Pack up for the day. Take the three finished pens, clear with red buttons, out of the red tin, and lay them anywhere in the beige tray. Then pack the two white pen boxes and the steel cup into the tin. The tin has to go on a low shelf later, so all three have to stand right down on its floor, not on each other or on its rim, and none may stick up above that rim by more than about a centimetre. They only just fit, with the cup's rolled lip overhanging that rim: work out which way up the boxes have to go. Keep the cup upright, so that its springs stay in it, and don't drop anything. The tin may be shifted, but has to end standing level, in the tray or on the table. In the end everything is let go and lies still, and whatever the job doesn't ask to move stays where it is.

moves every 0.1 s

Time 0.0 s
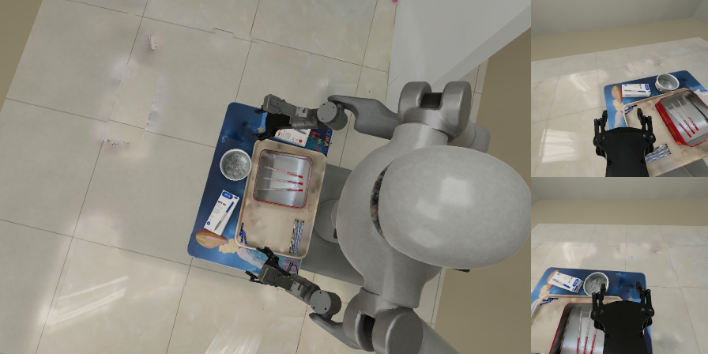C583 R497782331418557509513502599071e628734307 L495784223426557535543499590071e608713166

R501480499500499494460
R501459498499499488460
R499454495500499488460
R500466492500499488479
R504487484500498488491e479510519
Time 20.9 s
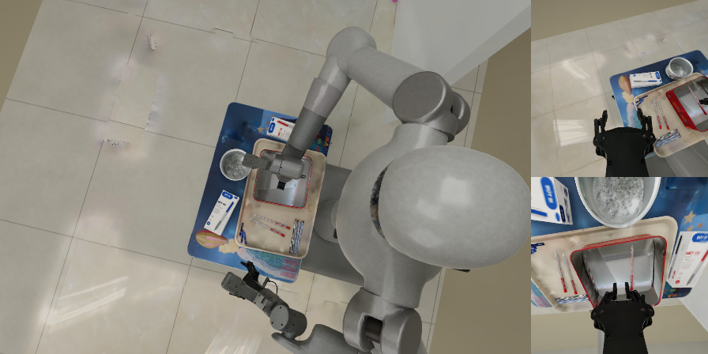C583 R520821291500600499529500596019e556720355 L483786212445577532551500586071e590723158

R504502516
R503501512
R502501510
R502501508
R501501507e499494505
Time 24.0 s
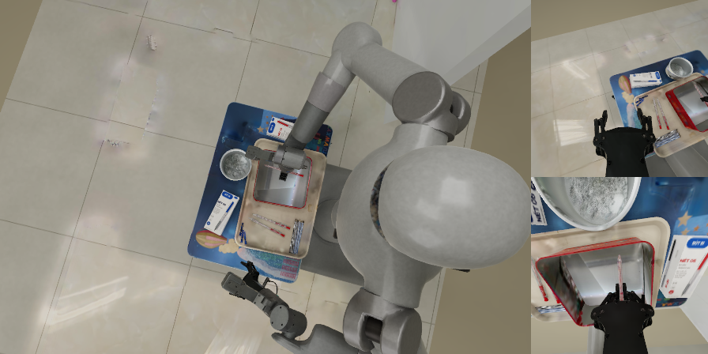C583 R522828299500600500528500596007e560720357 L483786212445577532551500586071e590723158

hold
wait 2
R499481496499501500493
R498462493
R492470479495502503493
R490487468492502504493
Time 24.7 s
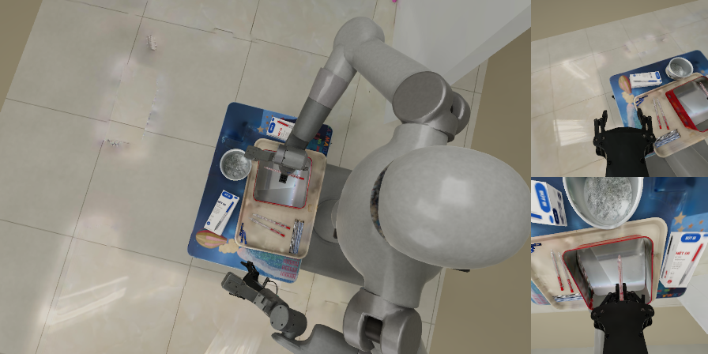C583 R521819294498600496530505595007e560718359 L483786212445577532551500586071e590723158

R493496467493502503493
R493497465493503503493
R493499463492503503493
R493500462492503503493
R493500462492503503493
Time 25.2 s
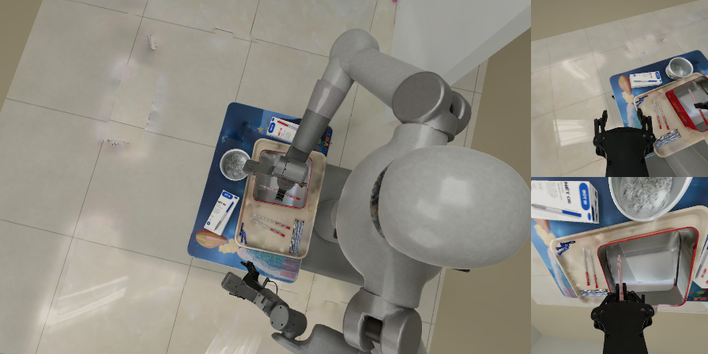C583 R517818276492598483534519592007e558723353 L483786212445577532551500586071e590723158

R493500461492503503493e503516483
R493501462492503503493e504517483
R494501461492503503493
R493501462492503503493
R493500462492503503493
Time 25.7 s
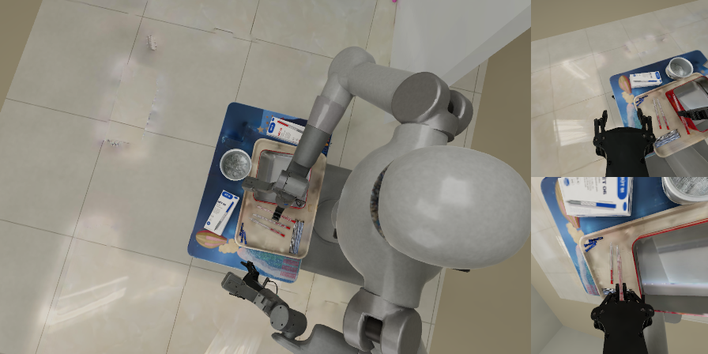C583 R513818257485594470537533587007e559730345 L483786212445577532551500586071e590723158

R493507465492503503493
R492514466491503503493
R493515474493503503493e508514481
R493521479493503503493e510514481
R493528480492503502493
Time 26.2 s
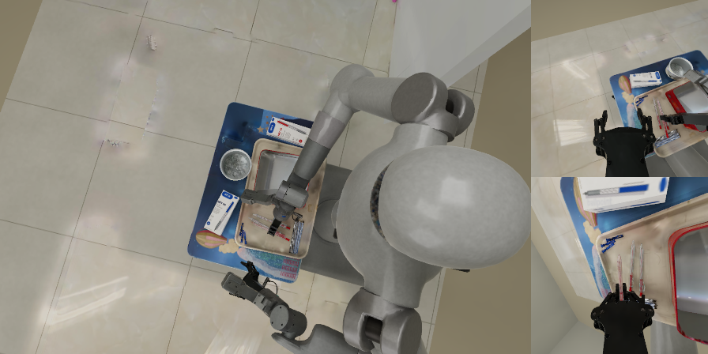C583 R509825243478588458539548579007e561736336 L483786212445577532551500586071e590723158

R494530483493503502493
R496518489496502501493
R500514495
R499514496499500500493
R500510498499500500514
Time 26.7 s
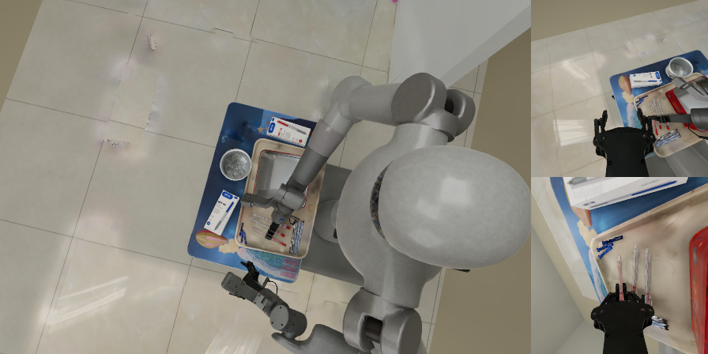C583 R507834239475585453540553575008e561738330 L483786212445577532551500586071e590723158

R501504499500500500513
R500500499500500501511
hold
hold
hold
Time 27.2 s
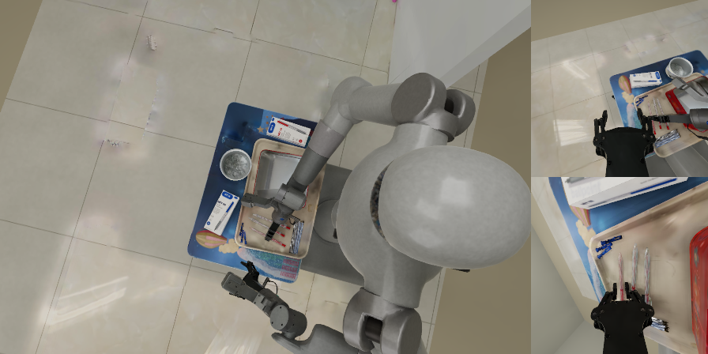C583 R507835239475585453540553575019e562739330 L483786212445577532551500586071e590723158

hold
R500484499
R500468499
R497475500
R496491501e505501502
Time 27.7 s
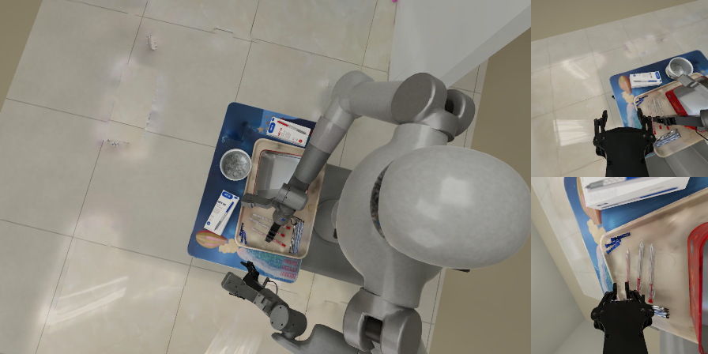C583 R507827239475585453539553575019e562738333 L483786212445577532551500586071e590723158

Re505503499
hold
hold
hold
hold
R501480504503499498540
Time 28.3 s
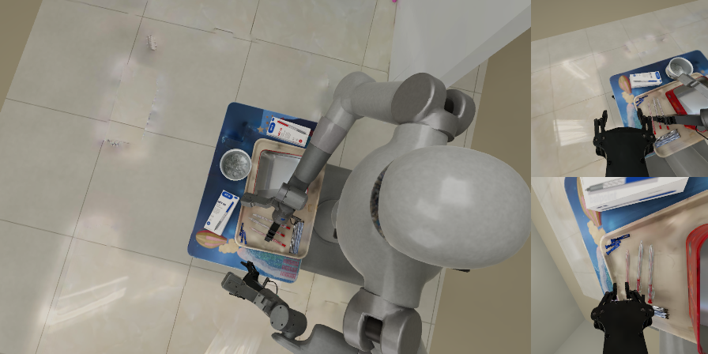C583 R508826240476586454540552576024e563738334 L483786212445577532551500586071e590723158

R502460508506498497540
R498462518505498499540
R499476529505498499520
R501489529505498499509
R500493528504498499500e509495515
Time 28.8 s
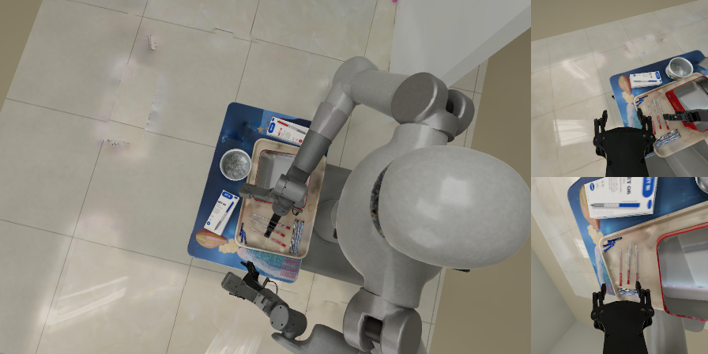C583 R509814250481590462539543582069e562733342 L483786212445577532551500586071e590723158

R503498533504499498500e512495517
R505501537504500498500
R504501526503499499500
R502500527503499499500
R503499532504499499500
